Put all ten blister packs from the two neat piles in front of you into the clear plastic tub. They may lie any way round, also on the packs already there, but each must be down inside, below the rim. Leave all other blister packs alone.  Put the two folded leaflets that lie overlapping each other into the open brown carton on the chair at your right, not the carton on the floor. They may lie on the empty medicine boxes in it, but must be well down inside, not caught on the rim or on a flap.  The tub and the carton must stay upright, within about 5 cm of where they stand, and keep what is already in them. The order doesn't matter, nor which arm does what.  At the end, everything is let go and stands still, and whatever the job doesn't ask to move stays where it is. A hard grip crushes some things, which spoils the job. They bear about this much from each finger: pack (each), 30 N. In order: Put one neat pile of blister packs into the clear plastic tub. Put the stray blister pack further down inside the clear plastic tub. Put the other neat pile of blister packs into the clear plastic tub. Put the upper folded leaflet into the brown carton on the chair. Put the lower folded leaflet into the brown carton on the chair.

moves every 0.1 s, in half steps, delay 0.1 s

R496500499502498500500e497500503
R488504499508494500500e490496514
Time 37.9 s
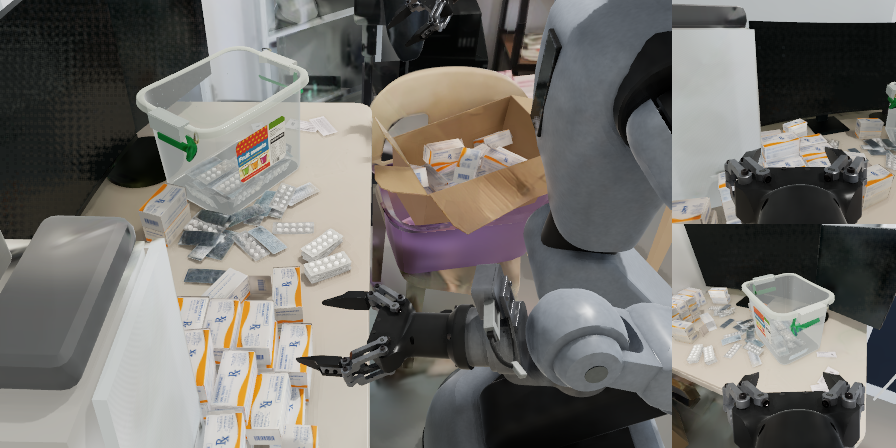C541 R531648569424556468464504593090e668621561 L492647380410530530530496595090e644656358

R474506497514490502500e478494527
R458508495522484504500e467490541
R444510492528478505500e455486554
R432510483533472507500e440480563
R422510476539468508500e428476570
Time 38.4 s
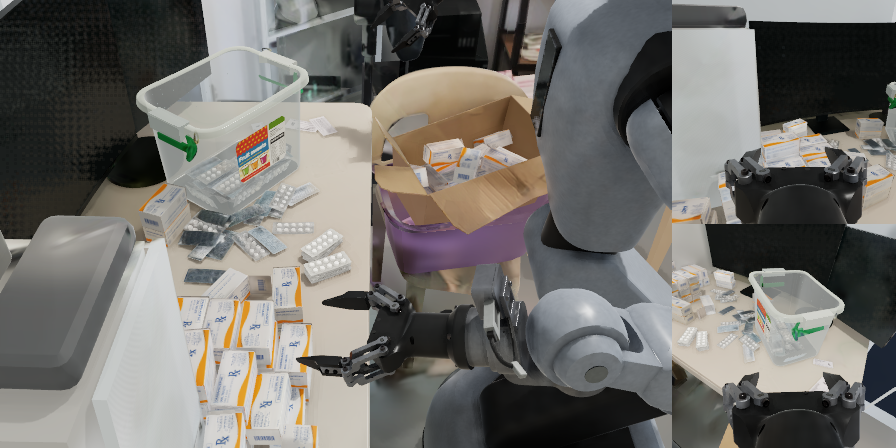C541 R521649568427560468451486586090e660618570 L492647380410530530530496595090e644656358

R412506465545462510500e415472573
R405504451548454512500e400466573
R401504435552448515500e389460570
R403504419553444518500e379454562
R406504399553438518500e366448554
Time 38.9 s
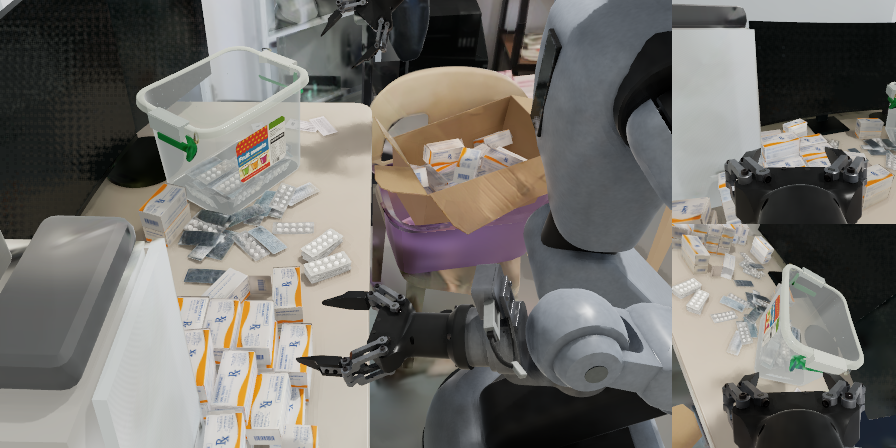C541 R494650555432566468427445541090e632608588 L492647380410530530530496595090e644656358

R413508381555432518500e357442544
R425512367555426520500e350438528
R442520355553422520500e348436512
R460532349553420518500e346436495
R479538350553418518500e346430479
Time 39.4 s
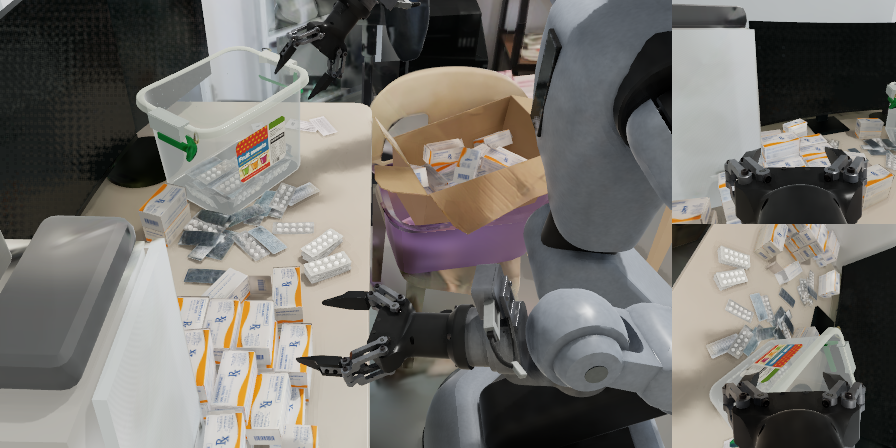C541 R476653520444573461439431460090e596593593 L492647380410530530530496595090e644656358

R498548355552416515500e352430464
R516558366550416513500e358434449
R529564379551416509500e366436434
R541568399550418507500e375440424
R545568421548422506500e390444416
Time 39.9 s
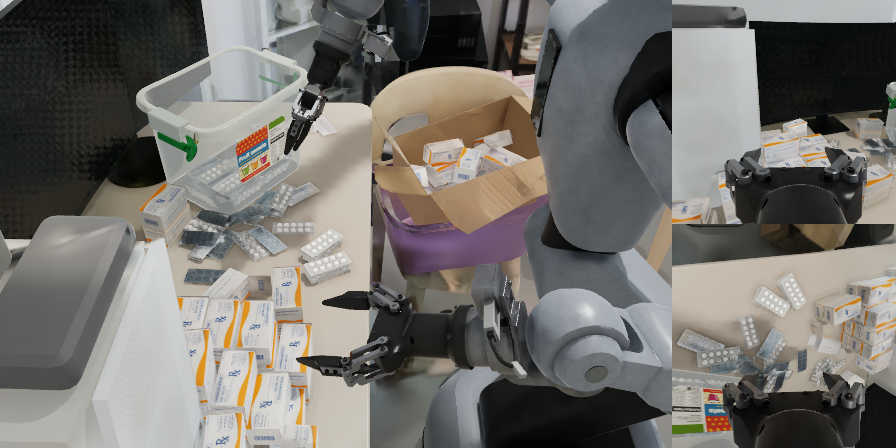C541 R480667486466586462501460408090e561577581 L492647380410530530530496595090e644656358

R547570444548428504500e403450411
R545566460547434504500e414456408
R539558475543440503500e428460409
R534550490539446502500e441466415
R525540498537454501500e452472422
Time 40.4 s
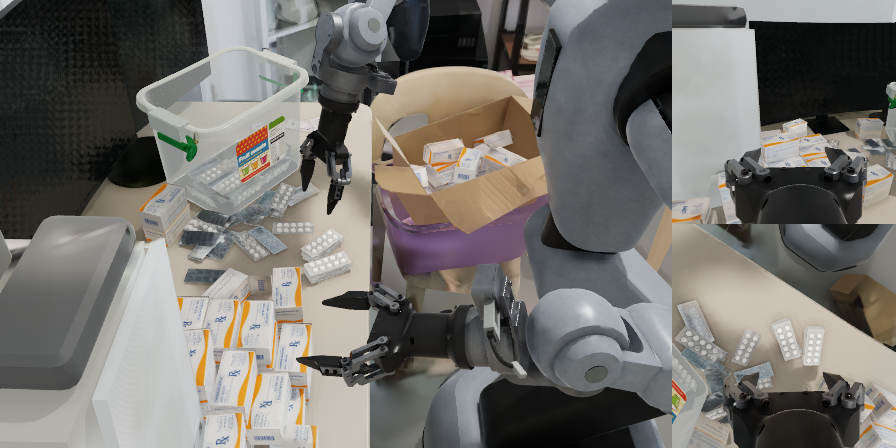C541 R491682475479596483555497417090e540566560 L492647380410530530530496595090e644656358

R517532504532462502500e462478432
R511524505524468502500e473484445
R506516508518478501500e483488461
R502508507510488501500e490492477
R497502503e496496491
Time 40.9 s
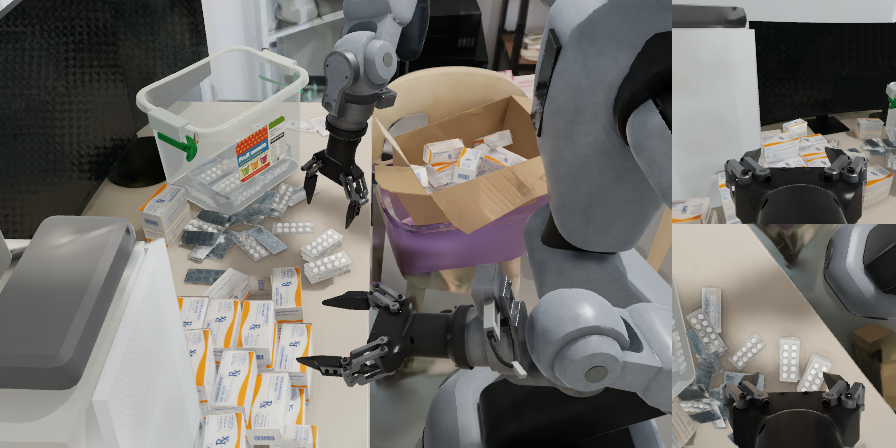C541 R494688475481598497573512433090e533562547 L492647380410530530530496595090e644656358

hold
hold
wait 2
R498512501499502498495
R498524501498502493495
R498532501496502491492e489492470
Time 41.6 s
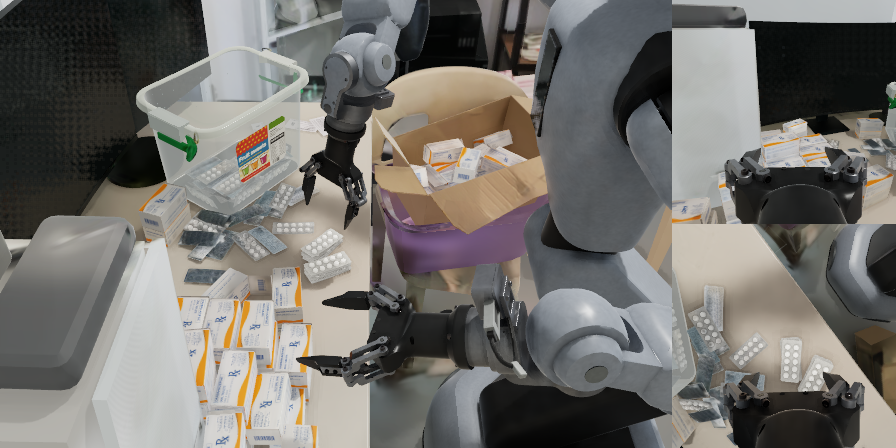C541 R494690475483598497574511434086e532562545 L492647380410530530530496595090e644656358

R498528501498502493492e492478461
R490524506499502496492
R493528504497502495492
R495532503496502493492e490502477
R500528502496502493492e491494471
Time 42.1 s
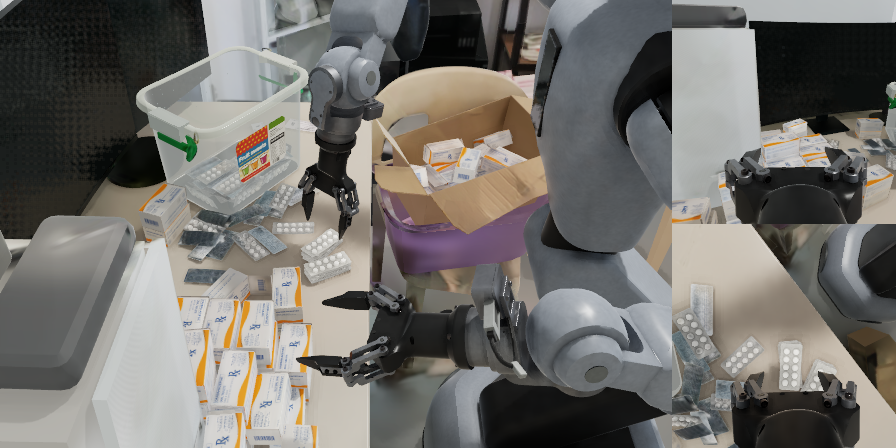C541 R493698475489599493574503433074e529562541 L492647380410530530530496595090e644656358

R493524504500502498492
R494526500500502500492
R499526498500500500492
R500522498500500500492
R499520498500500500492e492504483
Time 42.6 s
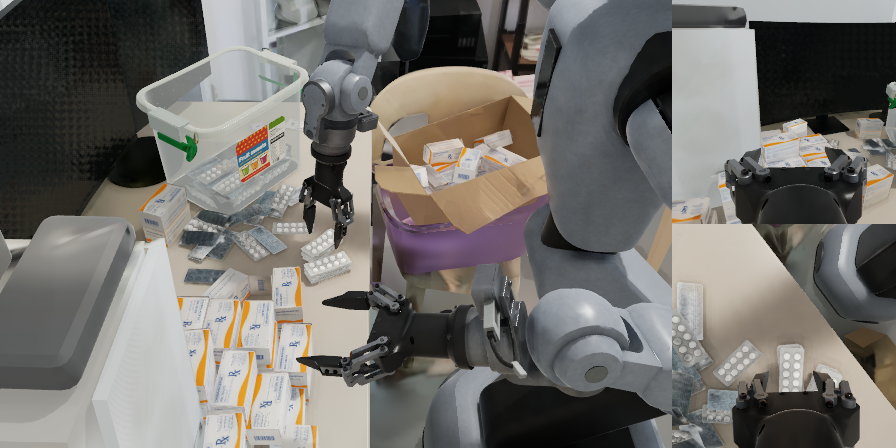C541 R492702475490599493573503432063e527563537 L492647380410530530530496595090e644656358

R500516500500500500492e494502484
R500512500500500500492
R500510498498500500492
R500510498499500498492
R502508500500502498492
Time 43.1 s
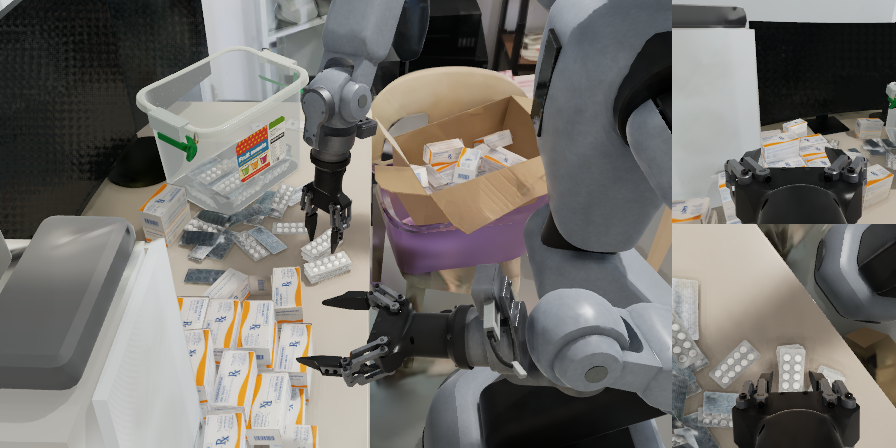C541 R492705475490599493574502432049e526564535 L492647380410530530530496595090e644656358

R500504500500502500492
R500504502500500500492
R497504505500500500492
R494504509500484500493
R494502509500466500495
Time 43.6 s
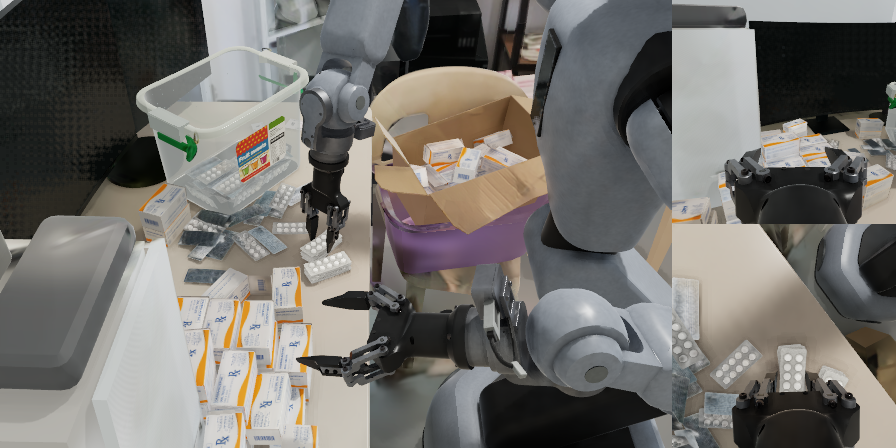C541 R491706475490599492577503436036e526565534 L492647380410530530530496595090e644656358

R496502507500462498500
R499502506500462498500
R497502503500478500495
R500500502500494500495
R500500502500500500495e500494492
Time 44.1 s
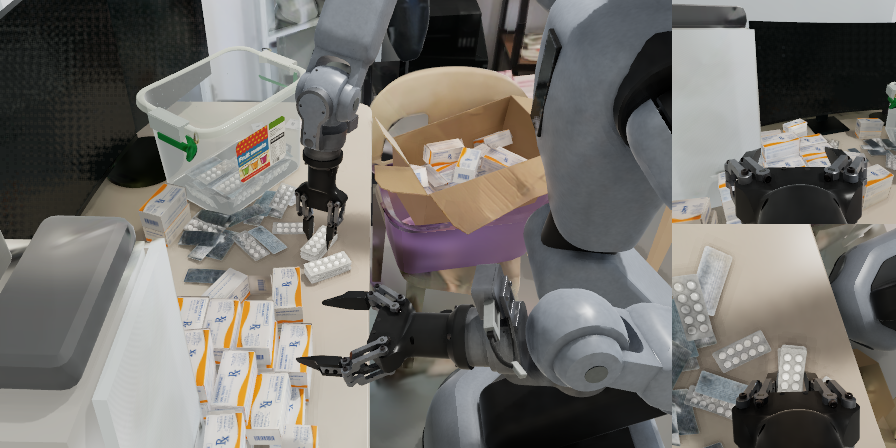C541 R491706476493599490590502457035e526564534 L492647380410530530530496595090e644656358

R500500502500500500506
hold
R500490500
R501478502
R501468502
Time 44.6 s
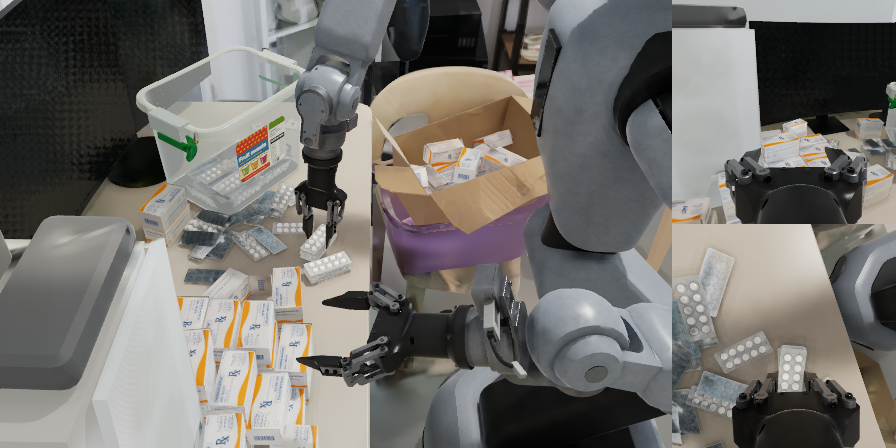C541 R490704477493599491590503457035e527562534 L492647380410530530530496595090e644656358

R504468501
R504472499
R505484497
R505494497e502488490
R504500499e501492490
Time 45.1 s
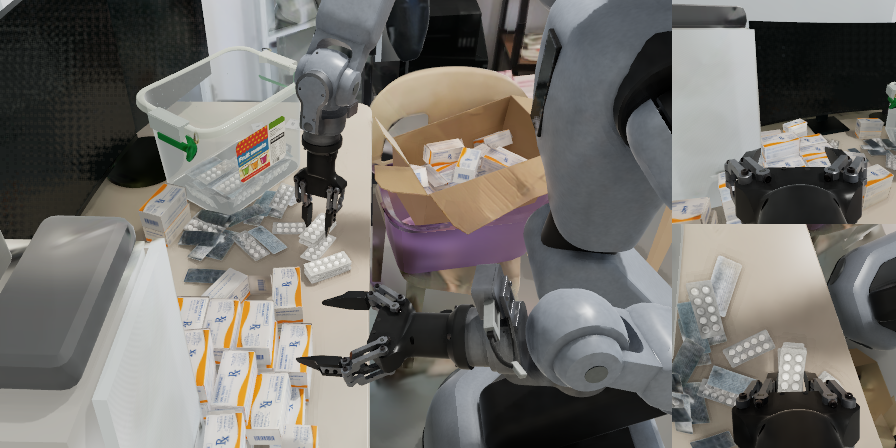C541 R490699477493599490590502456035e529558535 L492647380410530530530496595090e644656358

hold
hold
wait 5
R500510498
R501522496
R500528498
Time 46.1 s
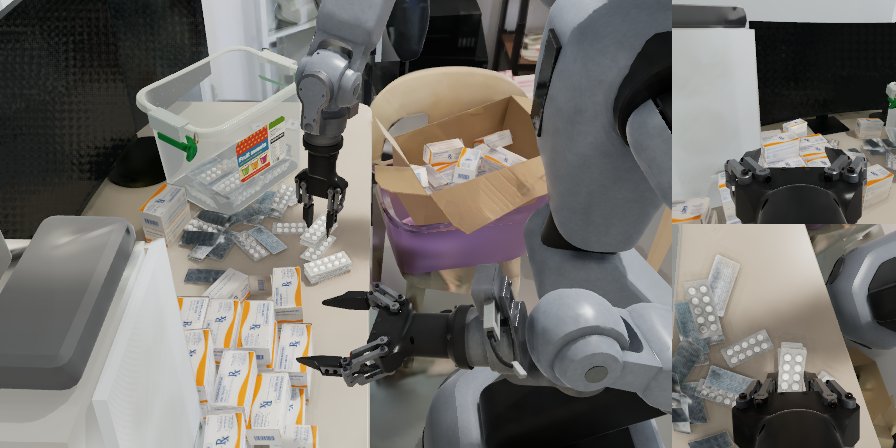C541 R491701477493599490590502457035e528558533 L492647380410530530530496595090e644656358

R498522500
R496516499
R496512499
R498510501500500502514
R496506501500500502510
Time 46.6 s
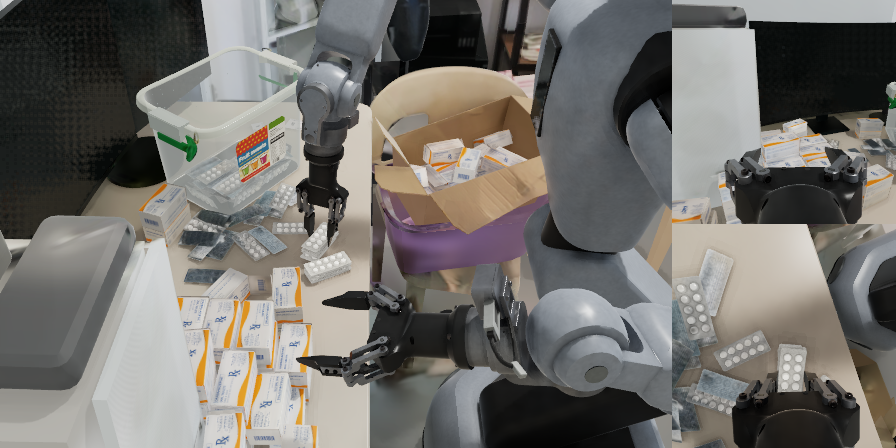C541 R491704476493599490590502457037e527561532 L492647380410530530530496595090e644656358

R500508502500500500507
R500510502
R498510501
R498510501
R498506500502500500495
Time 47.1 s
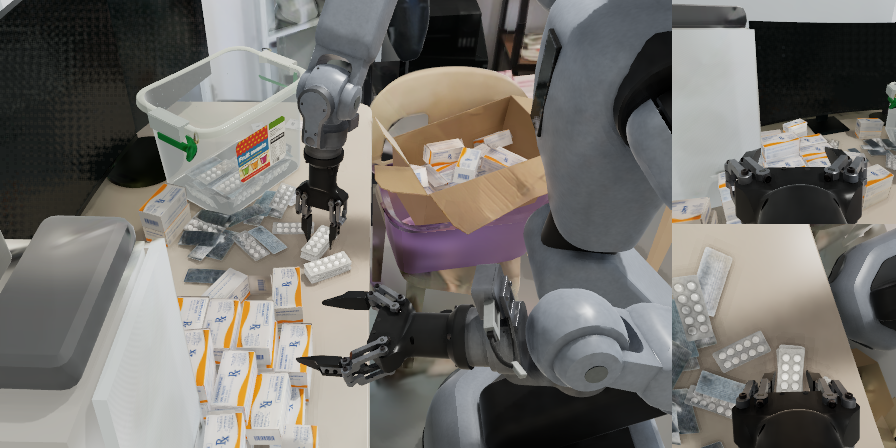C541 R491706476493599490590502457044e526562532 L492647380410530530530496595090e644656358

R498504501502500500495
R498502501500502500492
R498502501500502500493
R498502501500488500495
R498502501500476500500
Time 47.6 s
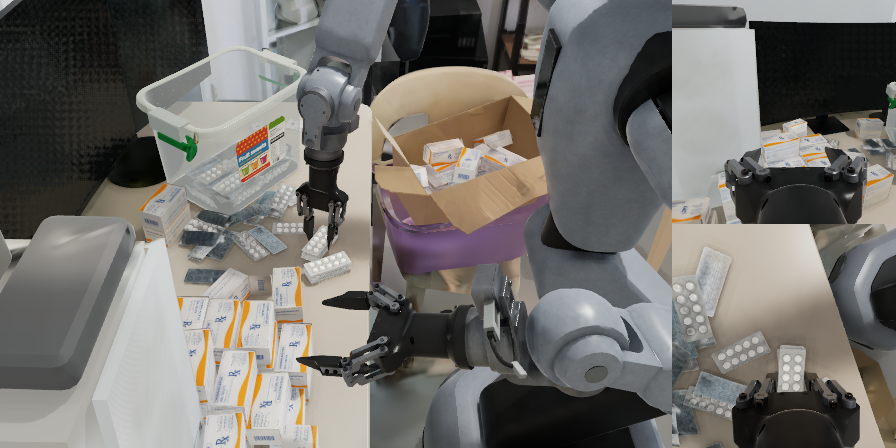C541 R491706476493599490591502458036e526562532 L492647380410530530530496595090e644656358

R498502501500472500500
R497502503502472500500e499506506
R497502503502484500495e499508510
R498500500498498500495
R498500500498500500495
